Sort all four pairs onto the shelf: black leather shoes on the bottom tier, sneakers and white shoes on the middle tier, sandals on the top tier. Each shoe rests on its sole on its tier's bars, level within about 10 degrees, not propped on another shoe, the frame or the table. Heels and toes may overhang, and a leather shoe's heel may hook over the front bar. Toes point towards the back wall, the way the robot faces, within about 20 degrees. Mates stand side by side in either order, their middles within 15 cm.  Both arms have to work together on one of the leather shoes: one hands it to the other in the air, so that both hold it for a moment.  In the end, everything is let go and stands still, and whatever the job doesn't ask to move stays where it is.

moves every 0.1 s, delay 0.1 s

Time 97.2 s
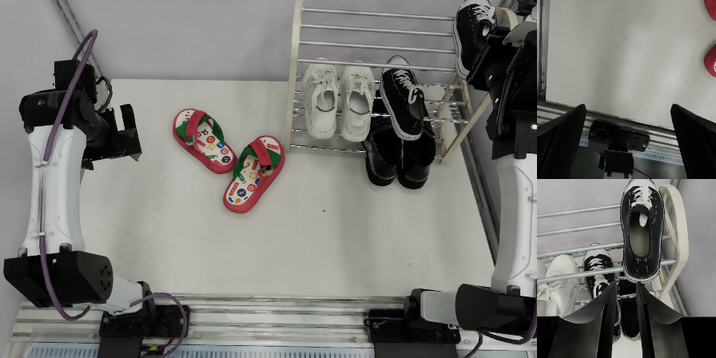C560 R599629390519517597598506480018 L416681360486590541597503526086

R508502525491499516500
R506520528489499514500
R503530526488498512500
R502524522490498509500
R501515516494499507500
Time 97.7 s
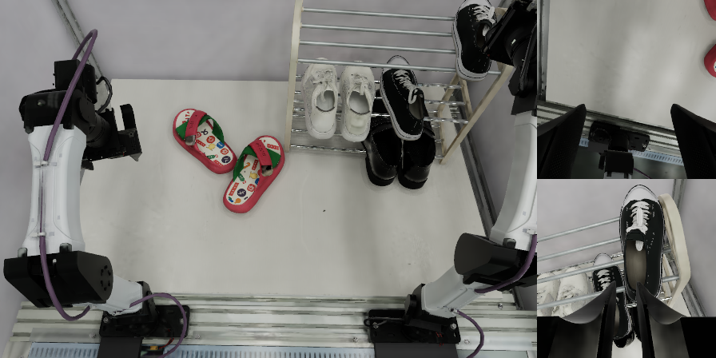C560 R603627399517526595596519478018 L416681360486590541597503526086

R500510512496499506506
R500509510496499505506
R501508510497499505500
R501510511496499505500
R501513511496499505500
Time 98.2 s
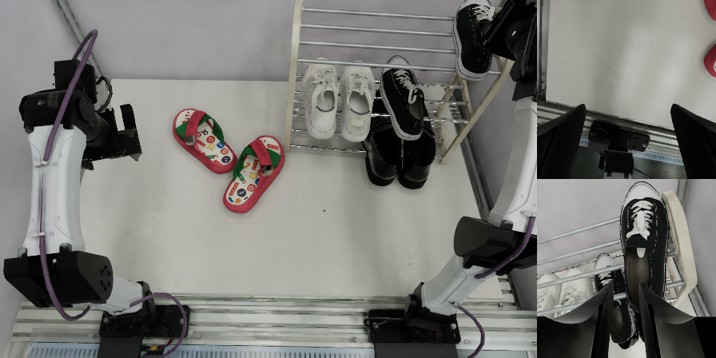C560 R604628404515529595595522478024 L416681360486590541597503526086

R500511511496500504500
R500511508497500504500
R499508505497500503500
R499507503498500503500
R499506503498499502500
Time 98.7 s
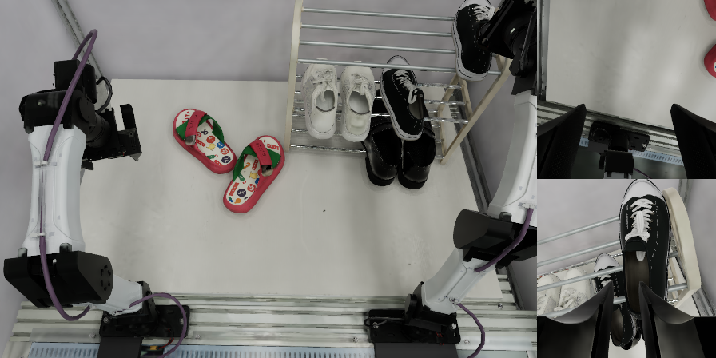C560 R605630406515531594595523477024 L416681360486590541597503526086

R499506503498500502500
R499506503498499502500
R499505503
R499504502
R499502501
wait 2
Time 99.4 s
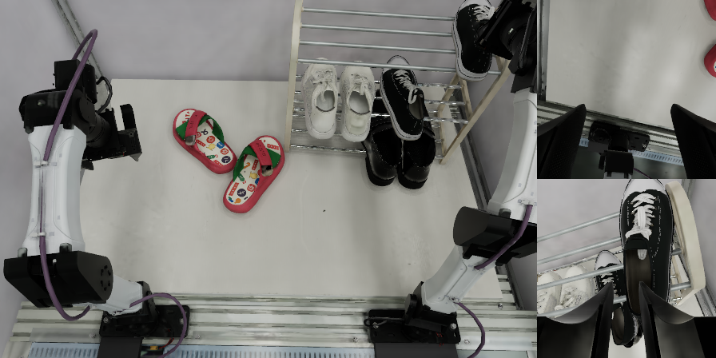C560 R605632407513533593594525478024 L416681360486590541597503526086

hold
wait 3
R499507511499499500500
R497514521498498501500
R497521529497498501500
R497525532497498501500
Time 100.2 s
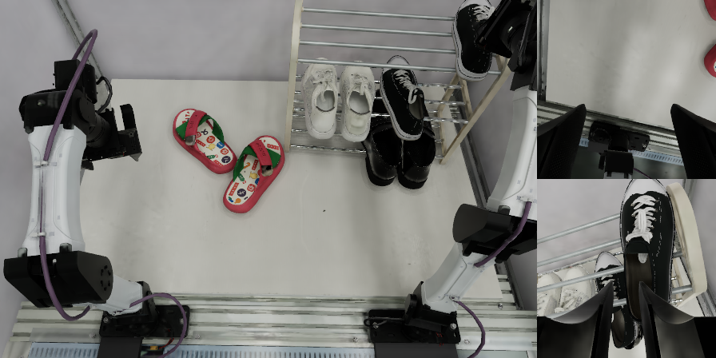C560 R605633409513534593594525478024 L416681360486590541597503526086

R497520527
R495510521502498499500
R493503514503498499500
R493503511502498499500
R493502508
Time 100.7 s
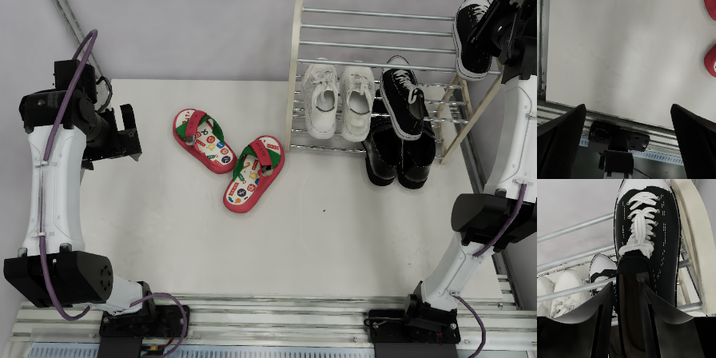C560 R606640416513537592594525477024 L416681360486590541597503526086

R493502507
R493503507
R493503507
R494503506
R498503504
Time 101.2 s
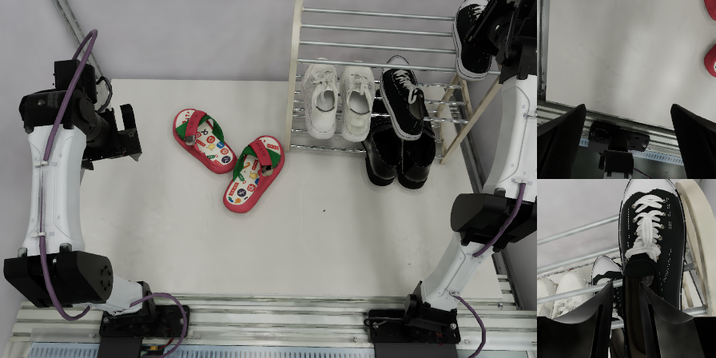C560 R605640418511536592594525478024 L416681360486590541597503526086

R500502502500500500476
R501501500500500500476
R501501500500500500486
hold
hold
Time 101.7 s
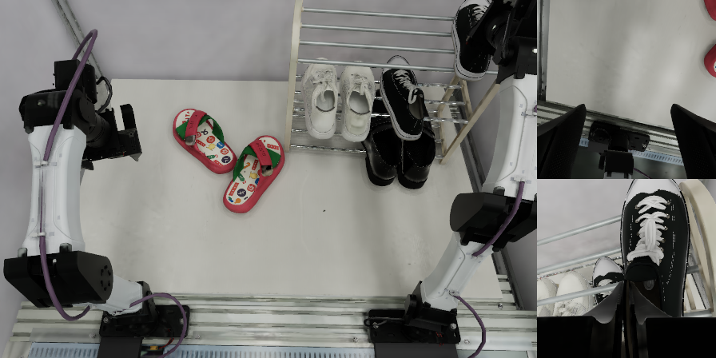C560 R604641418511536593595525479004 L416681360486590541597503526086

hold
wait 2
R491490495503500499497
R481480491507500498497
R478480476506500498497
R475479462506498499497
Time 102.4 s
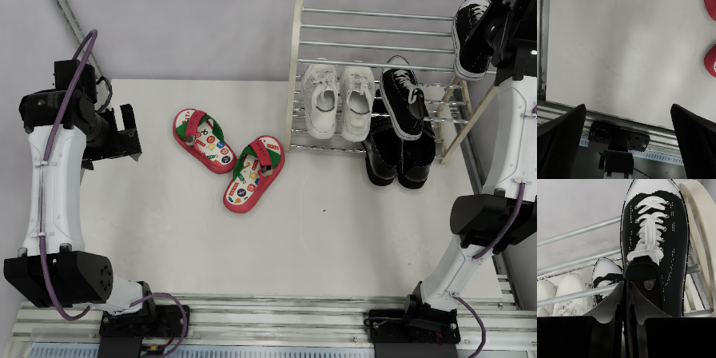C560 R604641418513534593595524478004 L416681360486590541597503526086

R473479450504496500497
R473480442503496501497
R476479441503496501497
R480479442504497501497
R485478455504498500497
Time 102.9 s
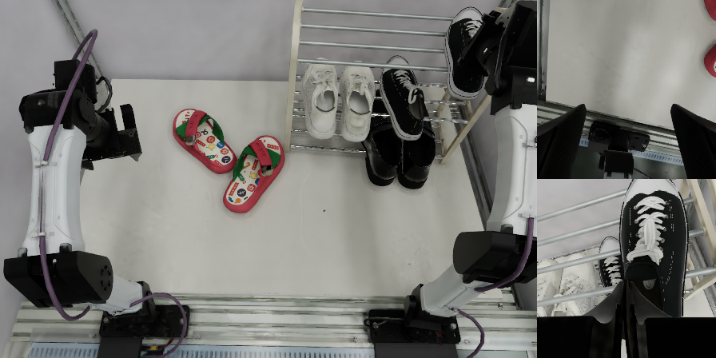C560 R597641403511535593595524480004 L416681360486590541597503526086

R486478456505498500497
R487478455505498500497
R486478450506498500497
R487477456505498500497
R487477454505498500497
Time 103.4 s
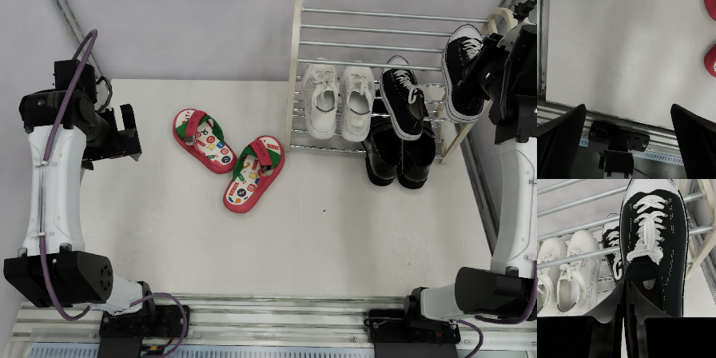C560 R593641388508536593595524482004 L416681360486590541597503526086

R487478454506498500497
R486479451506498499497
R488478458507499499497
R487477456506499499497
R489479456506499500497
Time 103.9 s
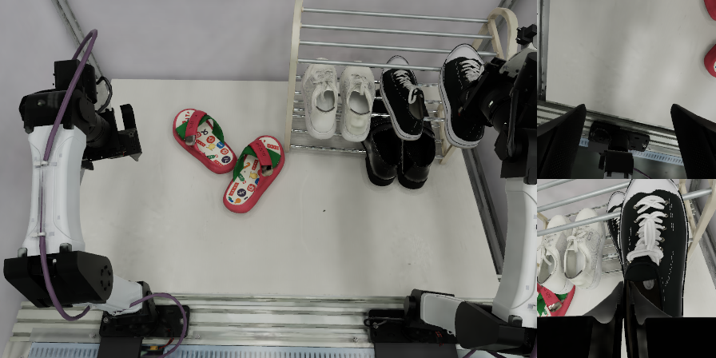C560 R588640373506537593596524485004 L416681360486590541597503526086

R489481453506499500497
R492481461507500500497
R495487460507500499497
R498494461507500499497
R501502460506500499497
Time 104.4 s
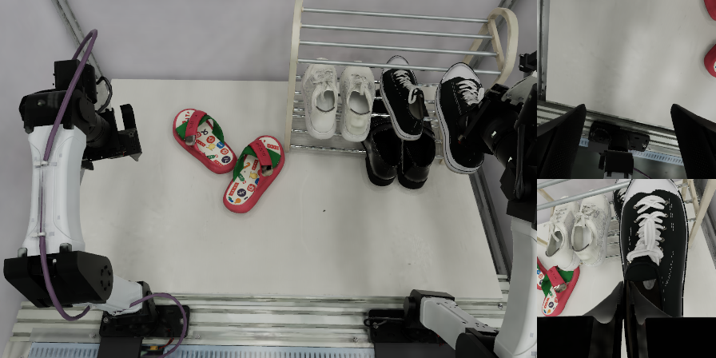C560 R585640359503538593596525487004 L416681360486590541597503526086

R505510470507499499497
R511514483509498498497
R513518495510497497497
R513514507513494496497
R511506514516492495497
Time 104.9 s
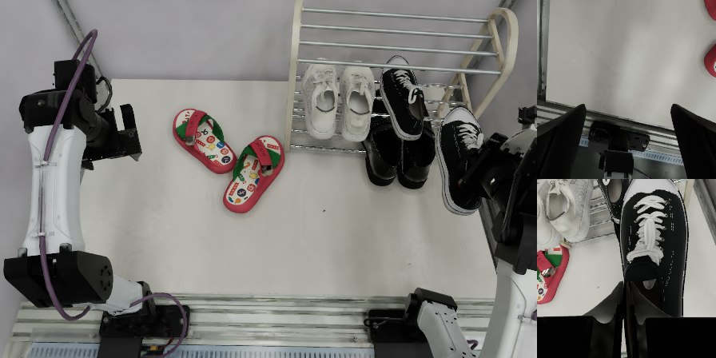C560 R589657347505543590594528482004 L416681360486590541597503526086

R511503519517491493497
R507489517517491492497
R507487516517491491497
R507485515518492491497
R509488514517493490497
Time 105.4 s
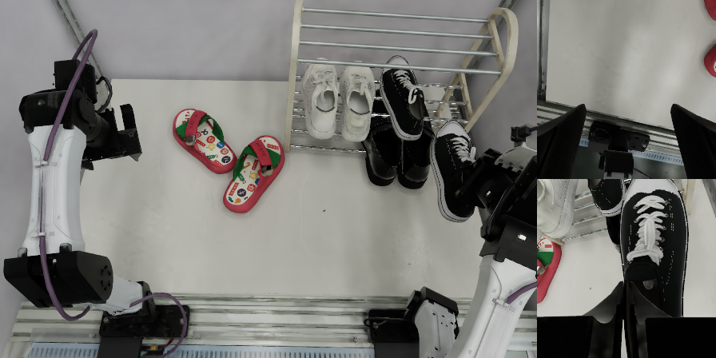C560 R594671351500541591594532486004 L416681360486590541597503526086

R508489512515494491497
R506483511515494490497
R505479511515495490497
R504477509514495490497
R504476508513496491497
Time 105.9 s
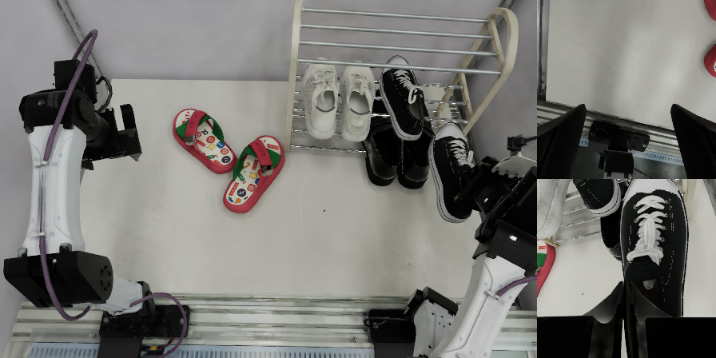C560 R596679354497538592594532490004 L416681360486590541597503526086

R505476507513496491497
R505477507512497491497
R504479507511497491497
R503478506511497491497
R503475505511497492497
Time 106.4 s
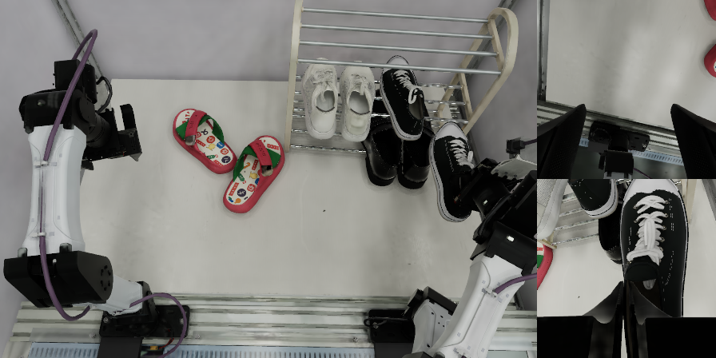C560 R598681355497536593594532491004 L416681360486590541597503526086

R502473505511497492497
R502471504511497492497
R501472504510497492497
R501473504510497492497
R501474503509498492497
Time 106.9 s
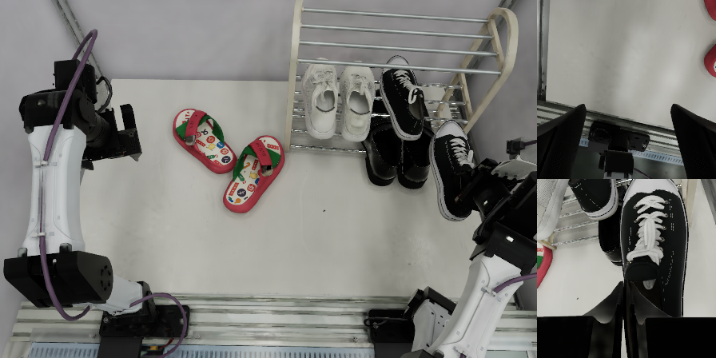C560 R598681355496534594595531493004 L416681360486590541597503526086

R501477502508498494497
R501482502505499496497
R501488501503500497497
R501494501
hold
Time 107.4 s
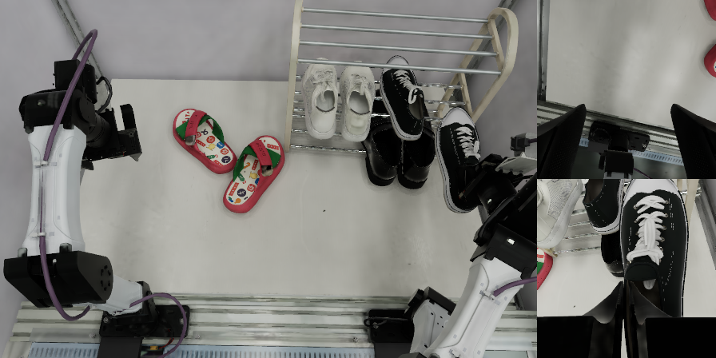C560 R598675356496526596597525497004 L416681360486590541597503526086

R500503500
R500503500
R500503500
R501503500
R501503500
R501503500
R500503499
R500502499
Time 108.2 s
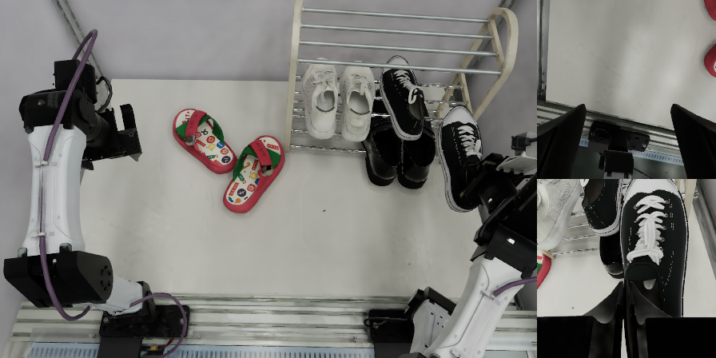C560 R599675356497526596597525496004 L416681360486590541597503526086

R499502499
hold
hold
hold
hold
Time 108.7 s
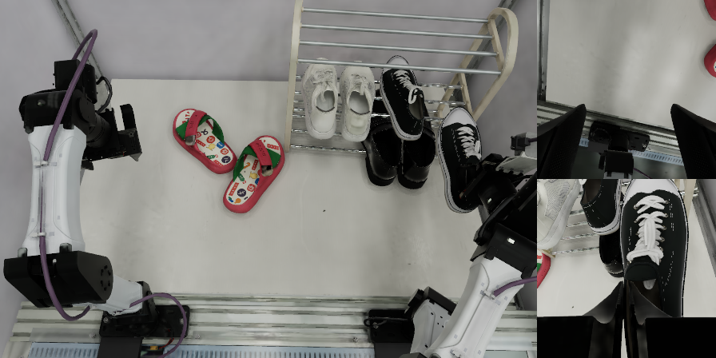C560 R599675356497527596597525496004 L416681360486590541597503526086

hold
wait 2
R504492513504501498497
R508485526508503494497
R512478538512504491497
R514476534513505491497
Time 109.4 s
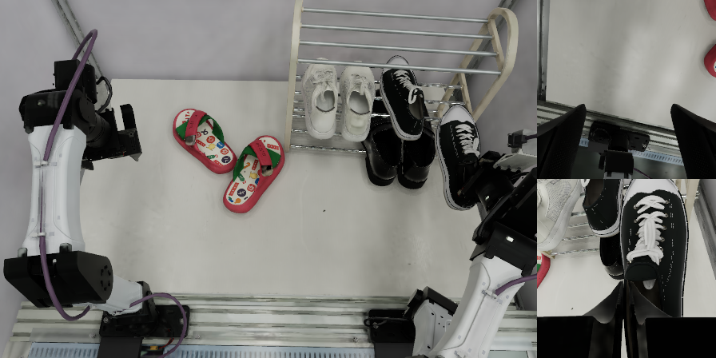C560 R598674359497526597597523497004 L416681360486590541597503526086

R515481538510506495497
R513487541506505498497
R509487544506503499497
R508487548505502499497
R509486548505503499497
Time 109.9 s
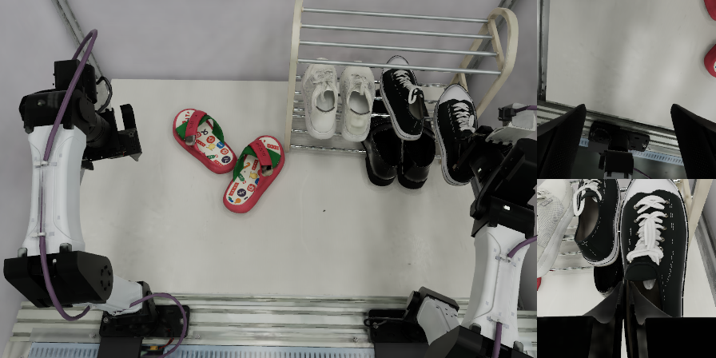C560 R600675374497525597598521497004 L416681360486590541597503526086

R508484547505503498497
R507485547505502498497
R506489547503502499497
R505491544502501500497
R504494540502501500497
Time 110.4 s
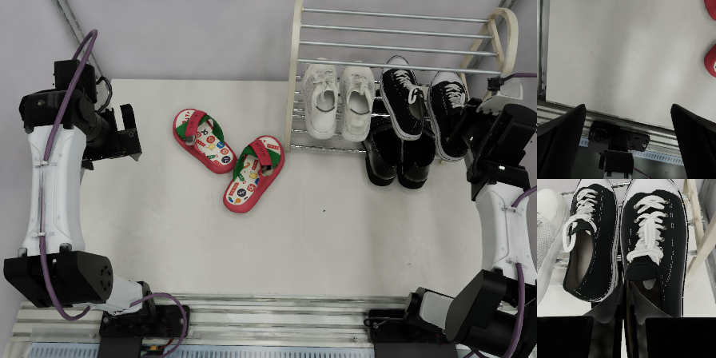C560 R600677391496530595598521497004 L416681360486590541597503526086

R504496533502501500497
R503495527502501500497
R502493524502501500497
R503490517503501499497
R502493512
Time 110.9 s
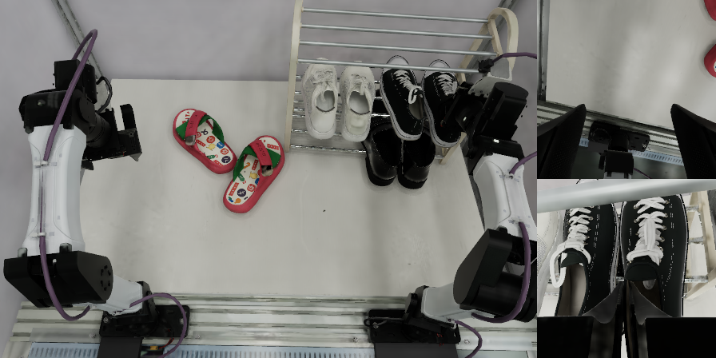C560 R600680403495534594598522498004 L416681360486590541597503526086

R502497508502501500497
R502500508
R502502509501501500497
R502501509501501500497
R502500509501500500497
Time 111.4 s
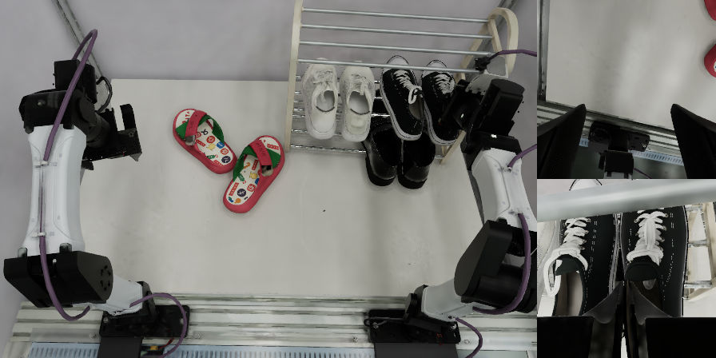C560 R600682405494535593598522498004 L416681360486590541597503526086

R502499508
R502499506
R502499504
R502499504
R502499504
R502499504
R502499504
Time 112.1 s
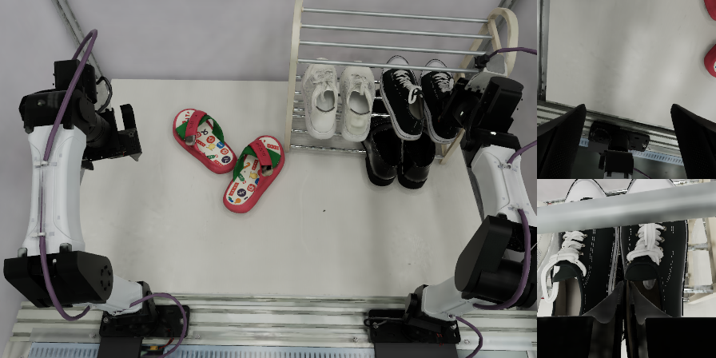C560 R600682406494536593598522498004 L416681360486590541597503526086

R501499503
R501499502
hold
hold
hold
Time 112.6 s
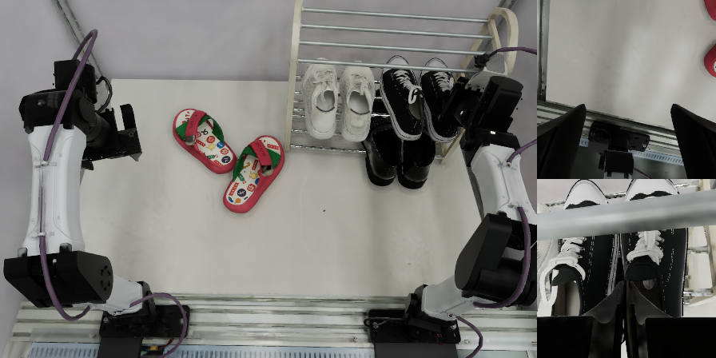C560 R601682407494535594598522498004 L416681360486590541597503526086

hold
R500499500500500500516
R500499500500500500516
R500499499500500500514
R499510495496500501500
R498517493493500502500
R498517493493500502500
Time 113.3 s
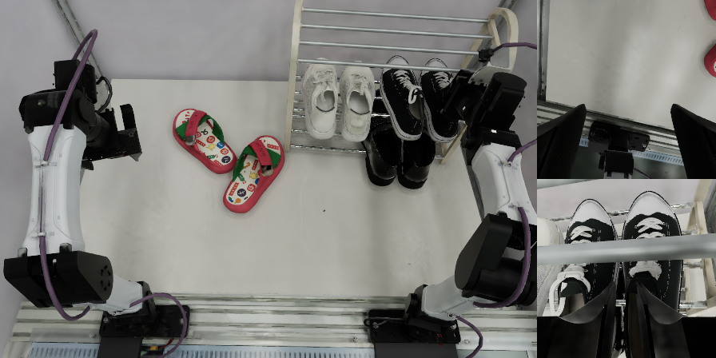C560 R601677409495529596598520499019 L416681360486590541597503526086

R498517493493500502500
R501507481494501502500
R505496470495501501500
R506488458497501500500
R505481451
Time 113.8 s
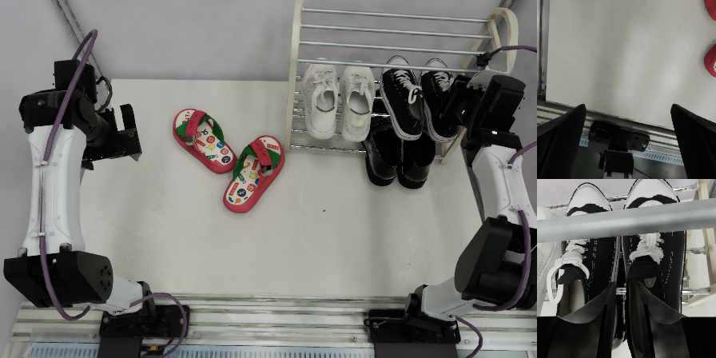C560 R601679405495534594598522497019 L416681360486590541597503526086

R504484449
R502494463
R489500470495498501500
R478504474493498501500
R468503470492498501500
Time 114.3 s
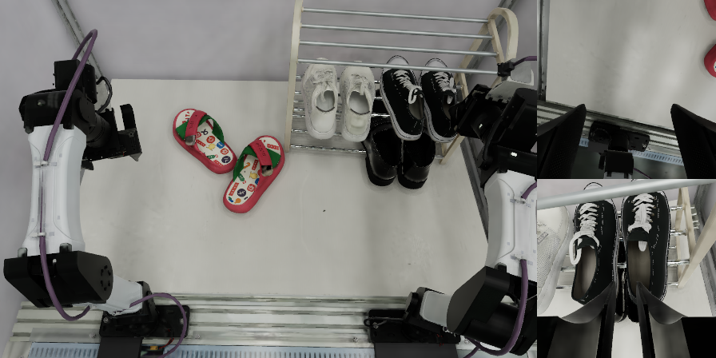C560 R601670390497532595598521496019 L416681360486590541597503526086

R475500476494499500500
R473500481494502500500
R472503487492504500500
R463503490490505501500
R474498492493505500500
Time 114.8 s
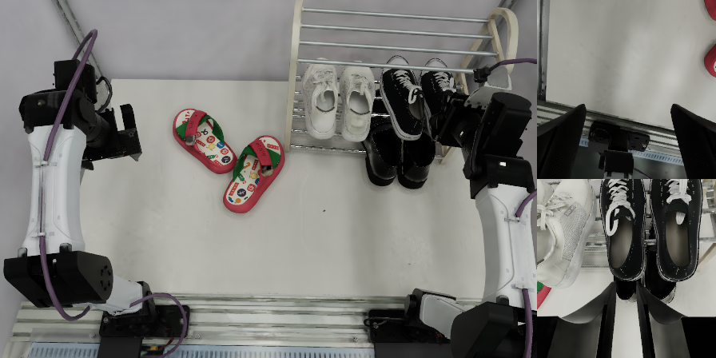C560 R587670383492539592598520500019 L416681360486590541597503526086

R478495492496508500500
R477499493496509500500
R469501493496509500500
R476497495498507500500
R480500498500509499500
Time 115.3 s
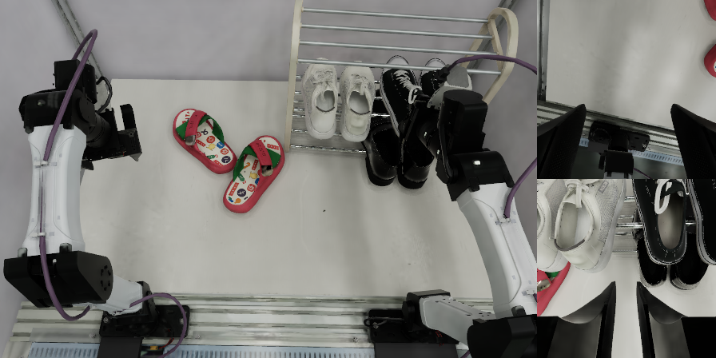C560 R570670379492545589598519499019 L416681360486590541597503526086

R480506501500510499500
R471512502500510499500
R477512503500508499500
R481517506501510499500
R481520507503510499500
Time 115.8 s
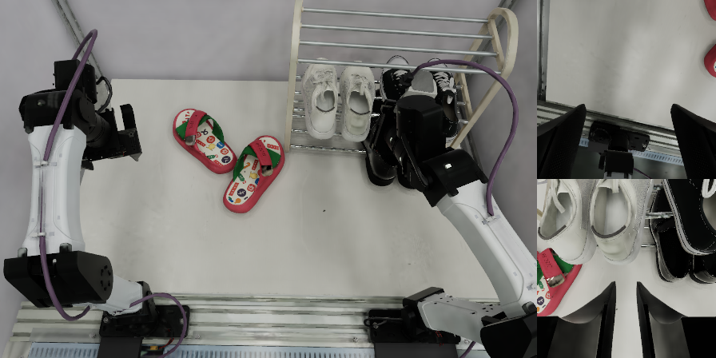C560 R557672377495546589599517497019 L416681360486590541597503526086

R474523509504510498500
R477519508503508499500
R479517510504509499506
R478516510506510500506
R471519509506509499500
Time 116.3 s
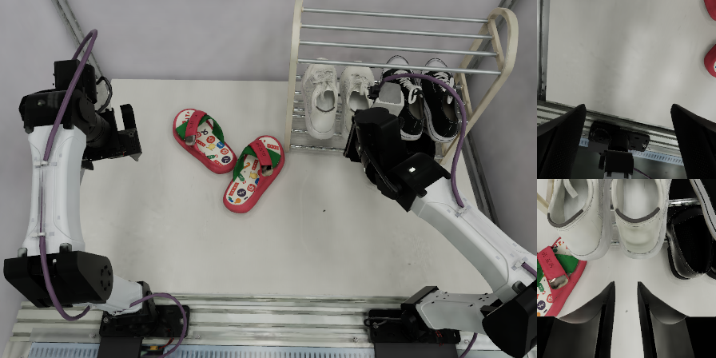C560 R546680378500545589599513494022 L416681360486590541597503526086

R476518507505508499500
R478518508505509499500
R478517508506510500500
R471519508506509500500
R476517507505507500500
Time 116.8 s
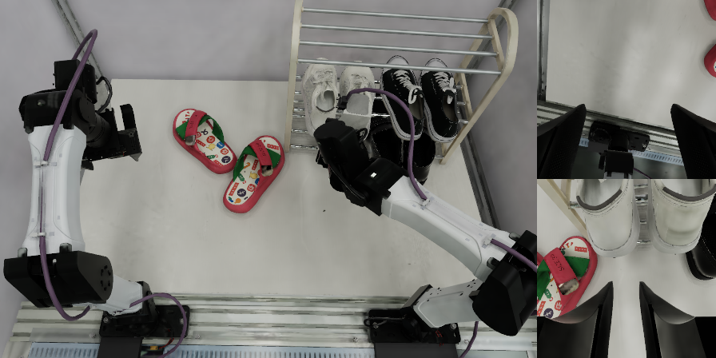C560 R533687378503542591599511491024 L416681360486590541597503526086

R477516507505508500500
R476512508506509500500
R468514508507508500500
R474510508506507500500
R475508508507508501506
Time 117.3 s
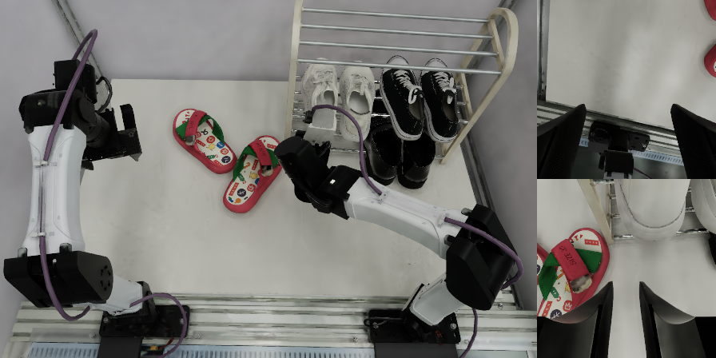C560 R520697378507541591599507489024 L416681360486590541597503526086

R474506508507509501506
R466508509508508501500
R474510506506507500500
R476513506506507500500
R476511507506508500500
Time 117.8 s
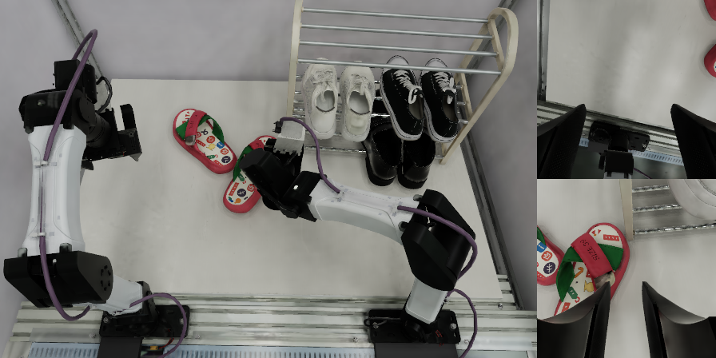C560 R507704379510537592599506487030 L416681360486590541597503526086

R468511508507508500500
R475510505506507499500
R477514503505507498500
R478515504505508497500
R471516506506508497500
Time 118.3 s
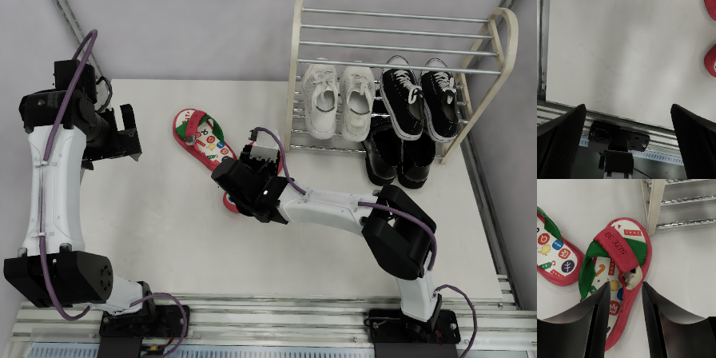C560 R494709380512533594599508485030 L416681360486590541597503526086

R480517503504507496500
R485518500503506494506
R489514501503507495506
R488509504505507496500
R489511502504506495500
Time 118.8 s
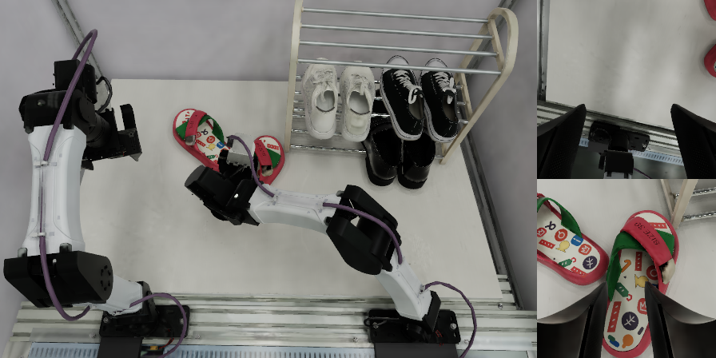C560 R482715381515530594598508482035 L416681360486590541597503526086

R495513500503505494500
R499509500503505494500
R501506501503505495500
R501505502503505495500
R501505502503505495500
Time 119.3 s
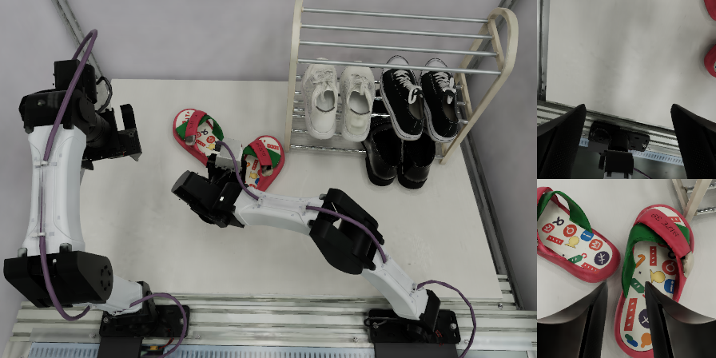C560 R476718381516529594598508481035 L416681360486590541597503526086

R501508501503505495500
R501508500502504494500
R502507500502504494500
R505505500502504495500
R508503500502504495500
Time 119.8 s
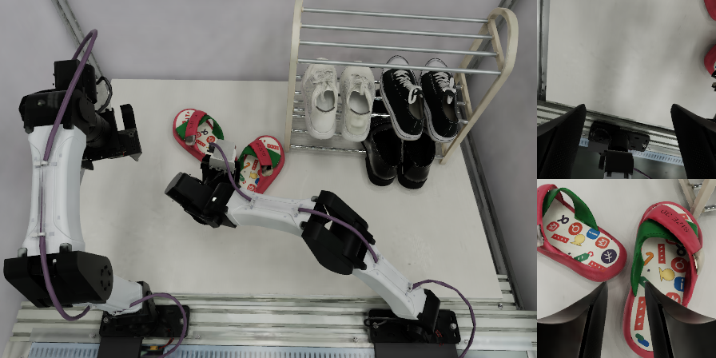C560 R473720382517528594598507480035 L416681360486590541597503526086

R509502501502504495500
R508502501503504495500
R508502501503504496500
R507503501502503496500
R505502500501502497500
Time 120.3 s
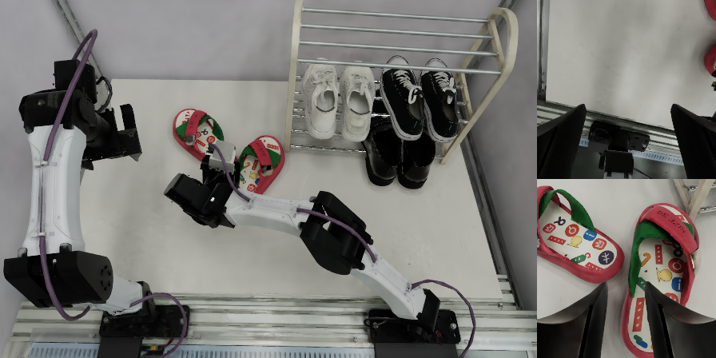C560 R474720382520527594597505478035 L416681360486590541597503526086

R503501500
hold
hold
hold
hold
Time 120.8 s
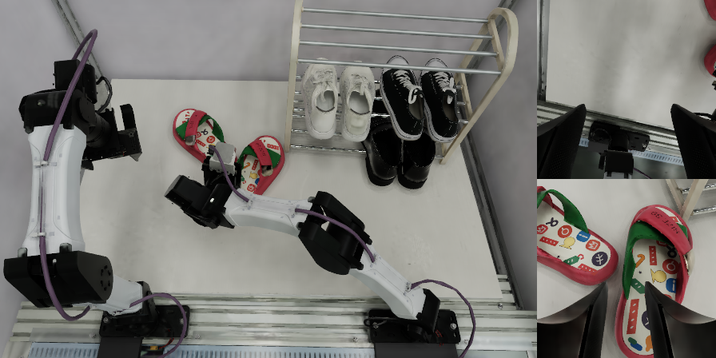C560 R475721382522525594597503476035 L416681360486590541597503526086

R503509511500502501500
R507518522500505500500
R507520525500505500500
R510524530500507500500
R515524533500508501500
R513517533501507502500
R514514529501507501500
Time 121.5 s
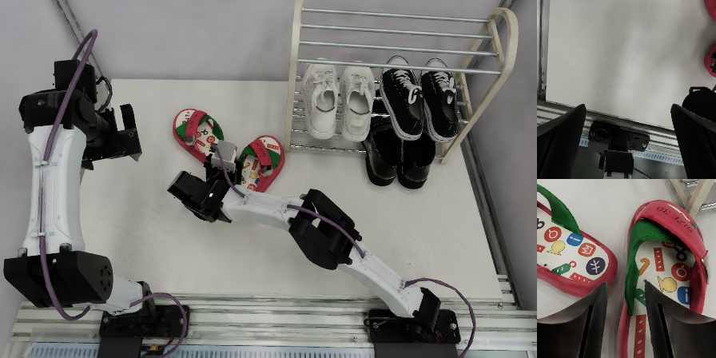C560 R476729389527525593596502471035 L416681360486590541597503526086

R510508520500504501500
R505502513501503501500
R505499506
R503499505
R504500504
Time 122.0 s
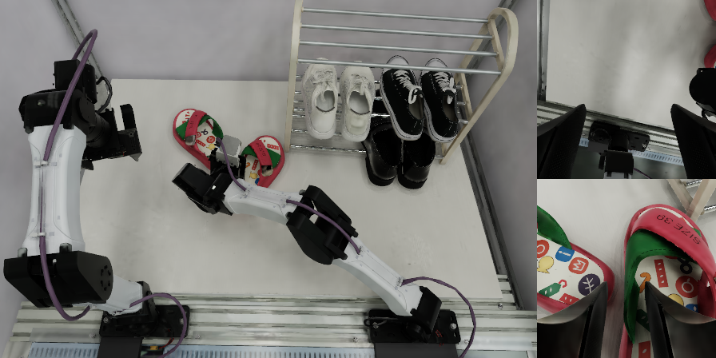C560 R478732394531525592594503467035 L416681360486590541597503526086

R504501504
R505501504500501500464
R504501503500501500464
R504501503500501500478
R502502502499500500494
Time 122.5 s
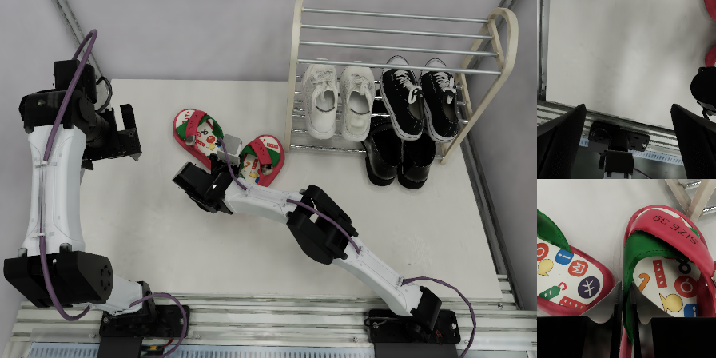C560 R479732395532525592594504467006 L416681360486590541597503526086

R501502501499500500494
R501502501499500500494
R501501501
R501501500
R500488492501499499494
R498474483503499498494
R499454473504497498494
R500434464505495497494
R501435468505495497494
